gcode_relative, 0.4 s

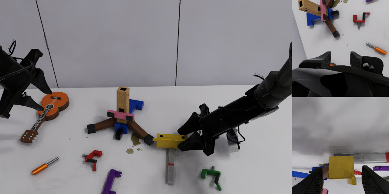R 362 -144 35, 12 75 -65, -99 16 1, 48. L 385 192 174, 26 -40 -88, -84 35 -41, 37. Camera -181 -3 618, 78 -6 -62, -8 -100 0

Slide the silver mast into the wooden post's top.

T1 G91 G1 X1.9 Y8.8 Z-7.7 A0.0 B0.0 C0.0 S46.6
T2 G91 G1 X0.0 Y0.0 Z0.0 A0.0 B0.0 C0.0 S37.4
